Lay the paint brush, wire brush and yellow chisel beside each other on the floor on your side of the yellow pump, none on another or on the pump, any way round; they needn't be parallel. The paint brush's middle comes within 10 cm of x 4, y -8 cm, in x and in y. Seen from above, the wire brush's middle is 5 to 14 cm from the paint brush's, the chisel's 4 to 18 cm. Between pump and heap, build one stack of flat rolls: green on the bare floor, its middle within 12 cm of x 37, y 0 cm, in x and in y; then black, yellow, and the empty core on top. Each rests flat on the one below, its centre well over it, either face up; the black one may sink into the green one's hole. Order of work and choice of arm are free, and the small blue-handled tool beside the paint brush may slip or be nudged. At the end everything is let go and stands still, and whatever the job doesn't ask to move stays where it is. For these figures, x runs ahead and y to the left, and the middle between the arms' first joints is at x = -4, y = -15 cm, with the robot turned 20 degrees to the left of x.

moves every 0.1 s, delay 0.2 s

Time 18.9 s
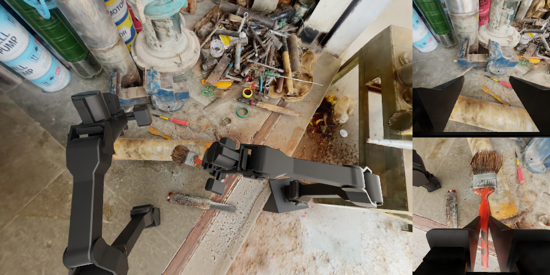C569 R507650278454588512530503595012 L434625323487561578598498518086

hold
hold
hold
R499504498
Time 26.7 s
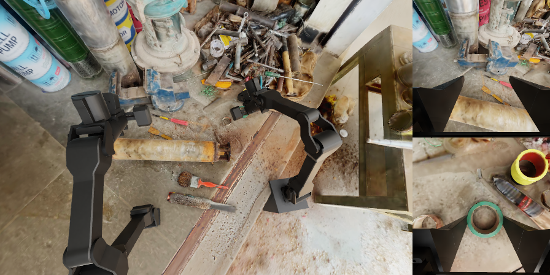C569 R551688361484594529591503541062 L434625323487561578598498518086

R500494500
R500489499
R500486499
R500486500
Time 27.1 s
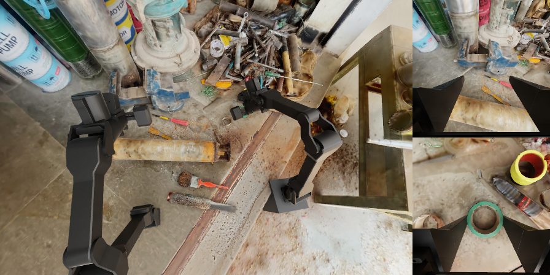C569 R551687361484594529591503541062 L434625323487561578598498518086

R500486500
R500486500
R500492500
R501497500
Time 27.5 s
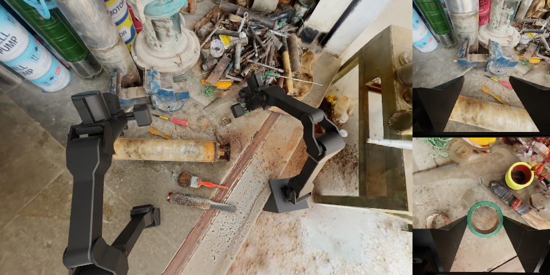C569 R551681361484594529591503541062 L434625323487561578598498518086

hold
hold
R493503502500499500490
R475507509500495500490
R454511515500492500490
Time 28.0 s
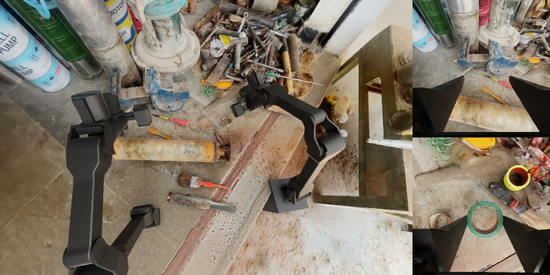C569 R551680361484594529591503541062 L434625323487561578598498518086

R441515515500489500490
R444517511500490500490
R462514506500493500490
R484506502
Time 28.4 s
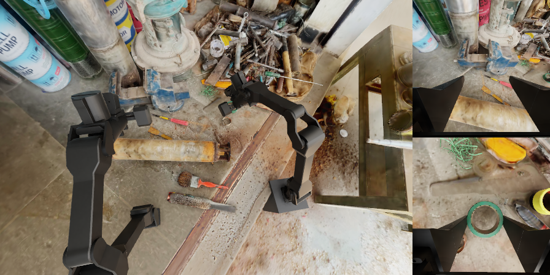C569 R533685365481594527586503551062 L434625323487561578598498518086

R498501500
hold
hold
hold
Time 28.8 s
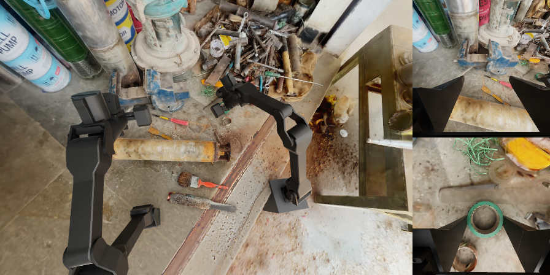C569 R526688366480594526584503555062 L434625323487561578598498518086

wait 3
R500500500500500500514
R500499501500500500513
R500496500500500500513
R500492500
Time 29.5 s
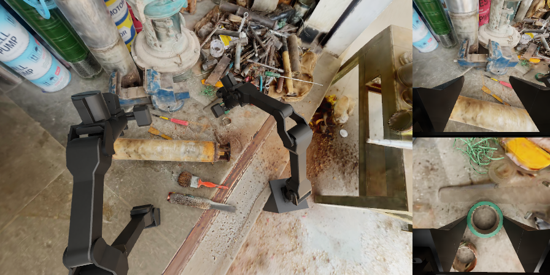C569 R526688366480594526583503555068 L434625323487561578598498518086

R500490500
R500489500
R500490500
R500489500
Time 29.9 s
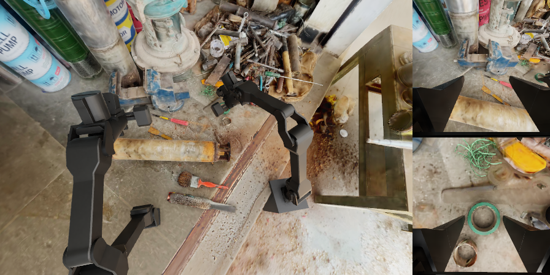C569 R526685366480594526584503555073 L434625323487561578598498518086

R500494500
R500498500
hold
hold
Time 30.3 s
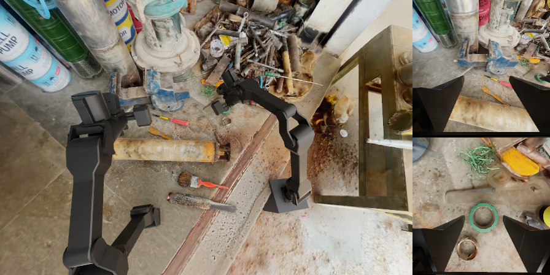C569 R526682366480594526584503555073 L434625323487561578598498518086

R503499503500503500500
R512496509499511500500
R524491518498520500500
R536488524498529500500
R543486526499534501500
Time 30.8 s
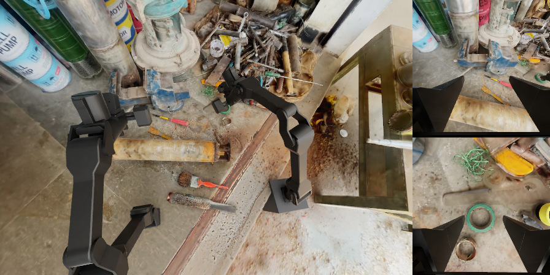C569 R529681368482595527588503547073 L434625323487561578598498518086

R547483525500536501500
R548484521500535501500
R544486517500531501500
R535489512501525501500
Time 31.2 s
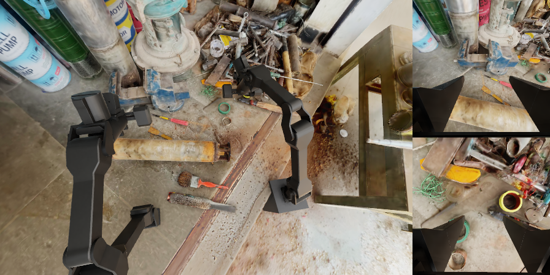C569 R545675380496595532600503503073 L434625323487561578598498518086

R522493507501516501500
R509497502501506500500
R502499501
hold
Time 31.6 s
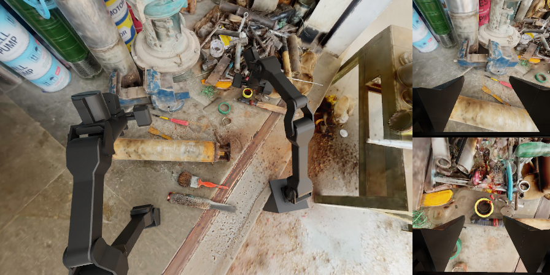C569 R557671385506594532596503473073 L434625323487561578598498518086

hold
hold
hold
R501514506
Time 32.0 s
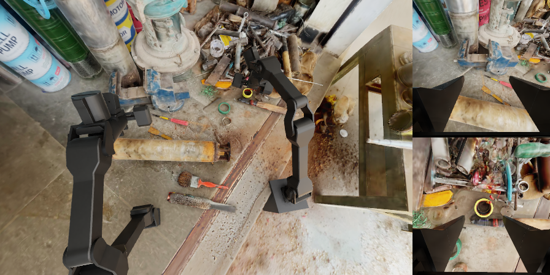C569 R557671385506594533596503473073 L434625323487561578598498518086

R503540517
R505548519
R503529510
R500506502
hold
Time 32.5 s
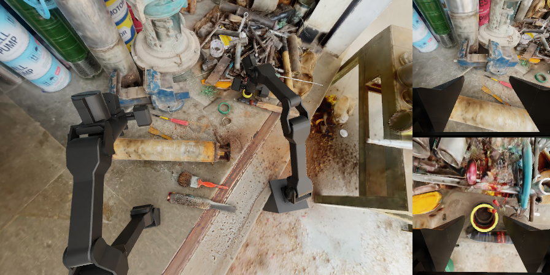C569 R558684390507594532596503472073 L434625323487561578598498518086

hold
hold
hold
R500500500500500500460
R500500500500500500460
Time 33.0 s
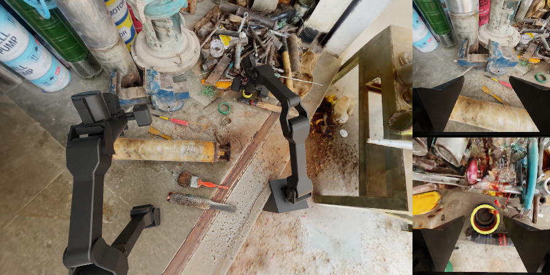C569 R558685390506594533596503473073 L434625323487561578598498518086

R500500500500500500460
R500500500500500500460
R500500500500500500460
R500500500500500500460
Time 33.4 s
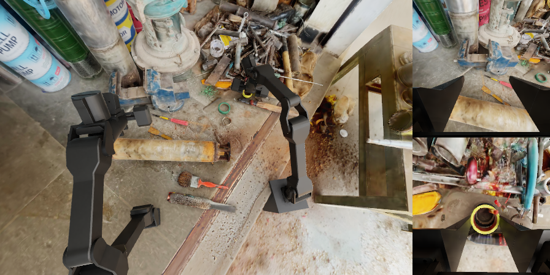C569 R558685390506594533596503473048 L434625323487561578598498518086

R499499499
R498498499
R494498499
R493499499
R492500499
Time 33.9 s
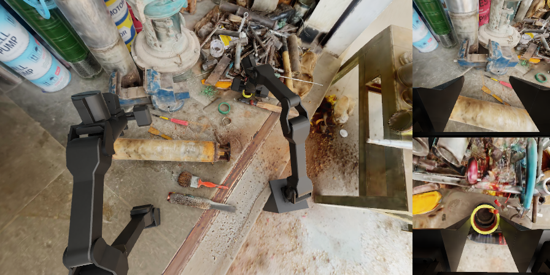C569 R557684390506594533596503473048 L434625323487561578598498518086

R491501499
R494496498
R498491497
R499488497
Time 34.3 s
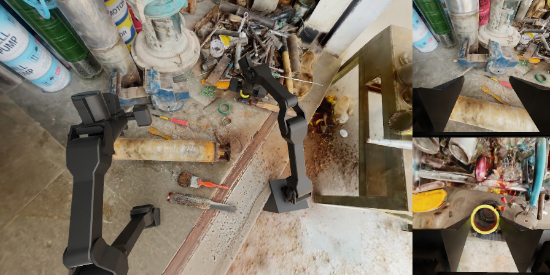C569 R554684389506594533596503473048 L434625323487561578598498518086

R499487496
R499488496
R499488496
R500488497
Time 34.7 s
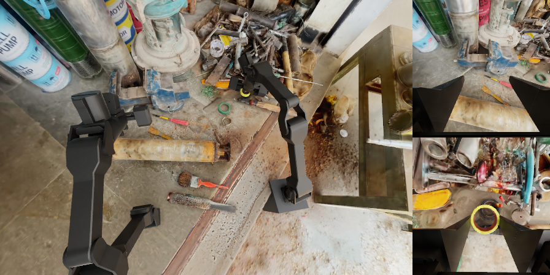C569 R554679388506594532596503473048 L434625323487561578598498518086

R500487497
R500489496
R501492496
R501494496
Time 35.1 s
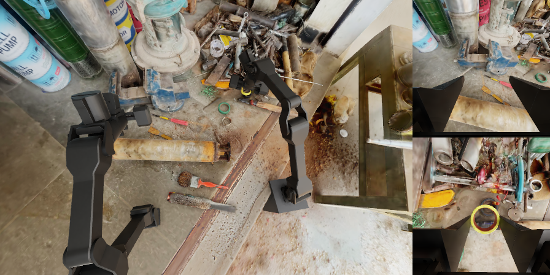C569 R553674387506594533596503473048 L434625323487561578598498518086

R501494496
R501496497
hold
hold
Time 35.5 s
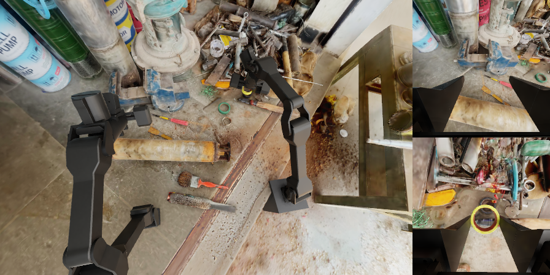C569 R554671385506594533596503473048 L434625323487561578598498518086

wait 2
R499501499
R498503497
R496507494499498500490
R494510490
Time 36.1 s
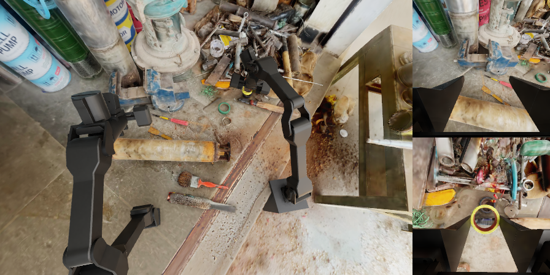C569 R554672385506594533596503473048 L434625323487561578598498518086

R493512486500497500490
R493515482500496500490
R494516480500496500490
R495517477500496500490
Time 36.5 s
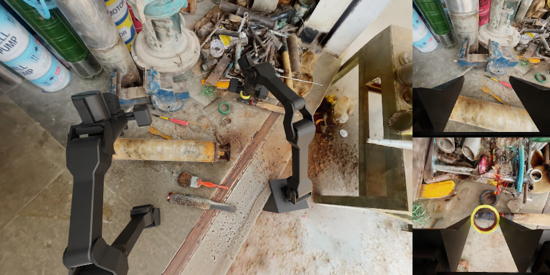C569 R552675380505595532597503476048 L434625323487561578598498518086

R496518474500496500490
R497519473500496500490
R499518473500496500490
R500516475500497500490
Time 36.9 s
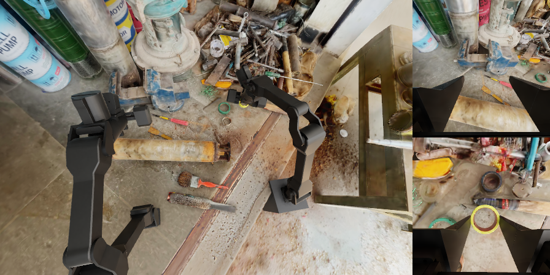C569 R550682370504594533598503481048 L434625323487561578598498518086

R501514479500497500490
R501510484
R501507489
R500503495
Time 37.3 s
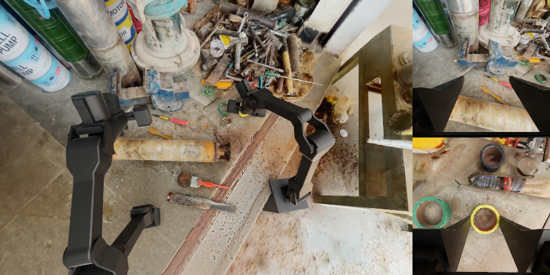C569 R551688361502594533599503485048 L434625323487561578598498518086

R500500499
hold
hold
hold
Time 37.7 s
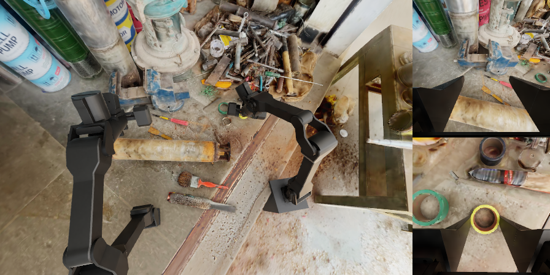C569 R551689359502594533599503486048 L434625323487561578598498518086

hold
R500499500500499500514
R500499500500499500513
R500496500500500500513
R500492500
R500490499
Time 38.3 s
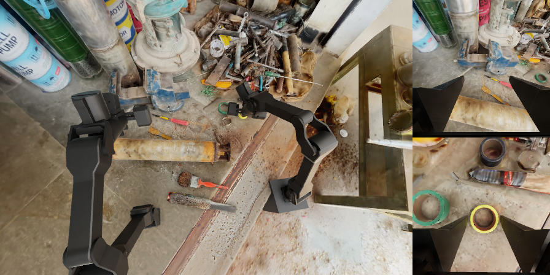C569 R551688359502594533599503486061 L434625323487561578598498518086

R501490499
R501491499
R501491500
R500495500
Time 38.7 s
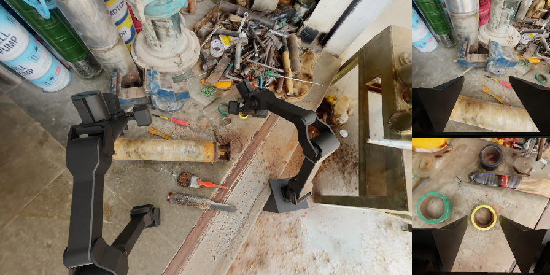C569 R551684359502594533599503486059 L434625323487561578598498518086

hold
hold
hold
R500499502
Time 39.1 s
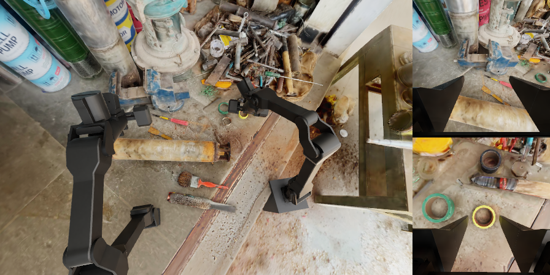C569 R551682359502594533599503486059 L434625323487561578598498518086

R501497509500502500500
R501494517500505500500
R502491524500507500500
R503490528501508500500
R505490530501509500500
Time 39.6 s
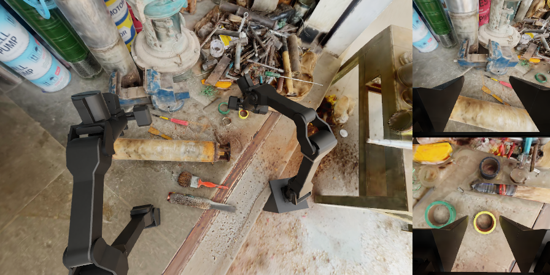C569 R551681364503594533598503482059 L434625323487561578598498518086

R507490531501510500500
R509490530501511500500
R510493527501510500500
R510495523500509500500
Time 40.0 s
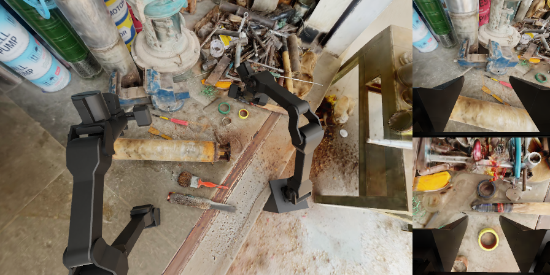C569 R553677376508594534595503470059 L434625323487561578598498518086

R509496518500508500500
R507497513500506500500
R505498508501503500500
R503501503
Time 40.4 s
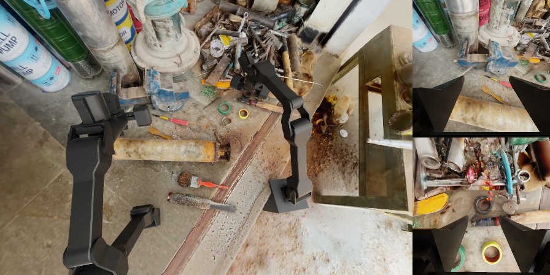C569 R556675385512593534591503458059 L434625323487561578598498518086

hold
hold
hold
hold
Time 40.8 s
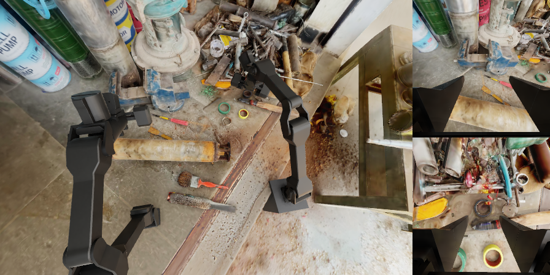C569 R557675387513593534590504456059 L434625323487561578598498518086

R501508504
R503526512501500499500
R506541517503501498500
R506538514
R504518506
R501503502
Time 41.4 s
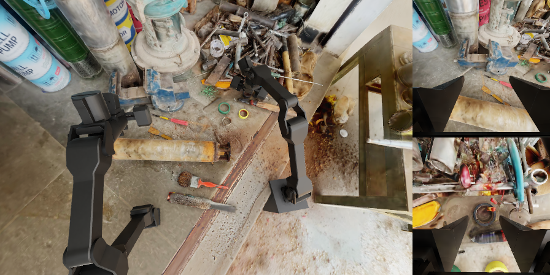C569 R558686391514592536590503456059 L434625323487561578598498518086

hold
hold
hold
R500500500500500500460
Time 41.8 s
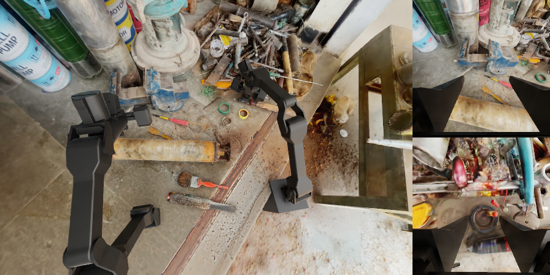C569 R559688392515592536590503456059 L434625323487561578598498518086

R500500501500500500460
R500500500500500500460
R500500500500500500460
R500501500500500500460
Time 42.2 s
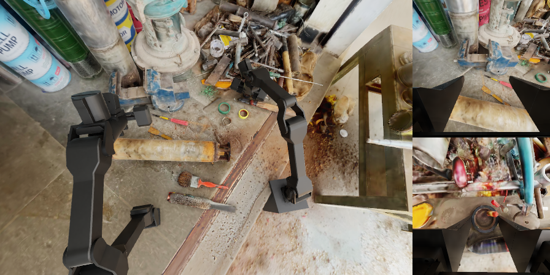C569 R559688392515592536590503456046 L434625323487561578598498518086

R500500500500500500460
R499499499
R499498498
R496495497
R493492497
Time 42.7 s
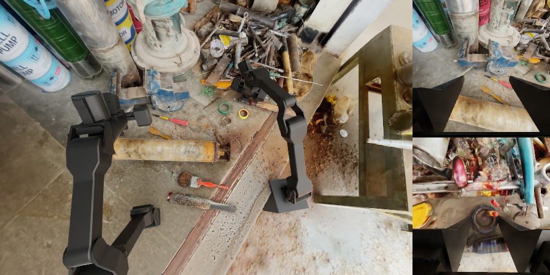C569 R559688392515592536590503456046 L434625323487561578598498518086

R491490497
R491491497
R492492498
R492491498
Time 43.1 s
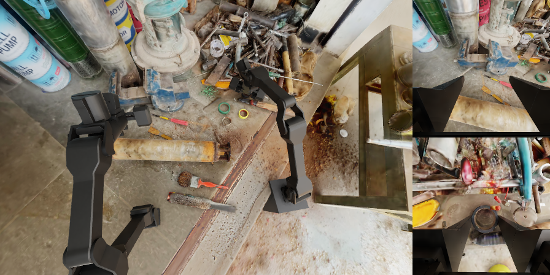C569 R556685390514592536590503457046 L434625323487561578598498518086

R495490497
R498488497
R500488497
R500487498
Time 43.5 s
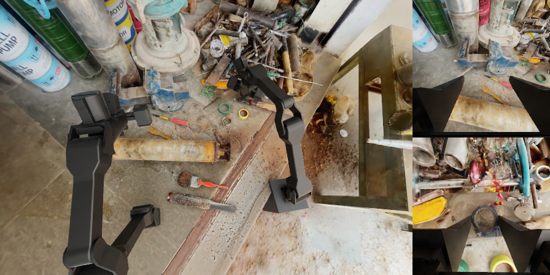C569 R553682389515592536590503457046 L434625323487561578598498518086

R500487497
R501485496
R501490497
R500496500
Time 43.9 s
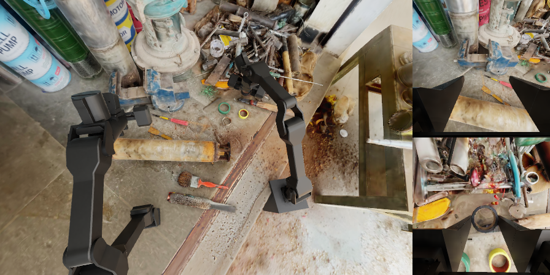C569 R554676388515592536590503457046 L434626323487561578598498518086

hold
hold
hold
hold
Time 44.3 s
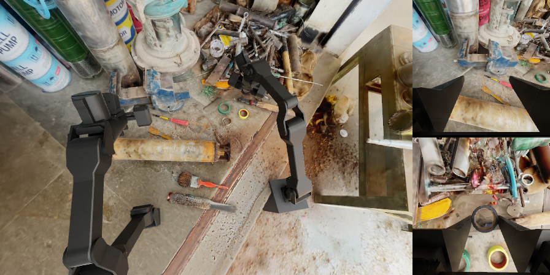C569 R554675388515592536590503456046 L434626323487561578598498518086

R490501496500497500490
R466505484500490500490
R441510468500483500490
R429513456500479500490
R437512454500480500490
R460508467500487500490
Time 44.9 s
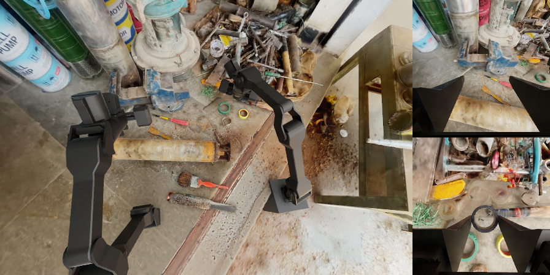C569 R538678378509592538596503471046 L434626323487561578598498518086

R484503485500495500490
R497500497
hold
hold
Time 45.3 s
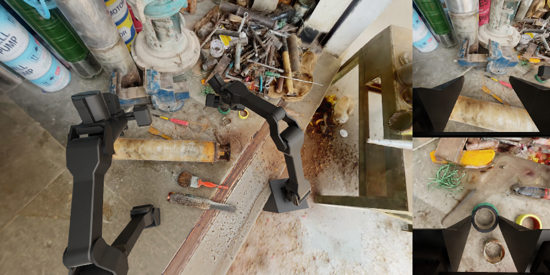C569 R525681367502592539599503486046 L434626323487561578598498518086

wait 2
R500503501
R500510501
R500512501
R501508500
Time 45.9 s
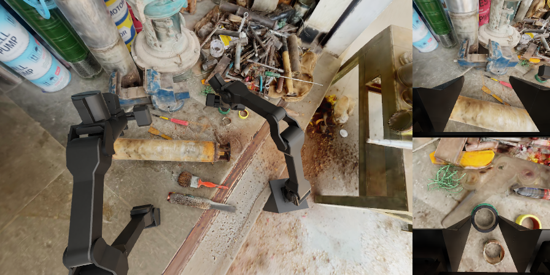C569 R525681367502592539599503486046 L434626323487561578598498518086

R501502500
hold
hold
hold
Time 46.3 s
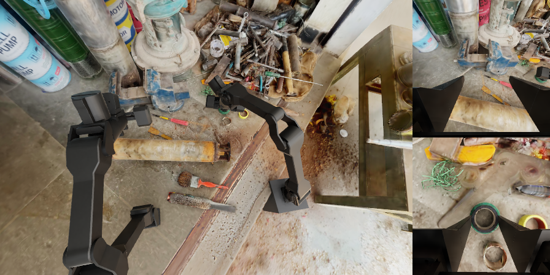C569 R525684367502592539599503486046 L434626323487561578598498518086

R500500500500500500514
R500500500500500500514
R500496500500500500513
R500492500
R500490500
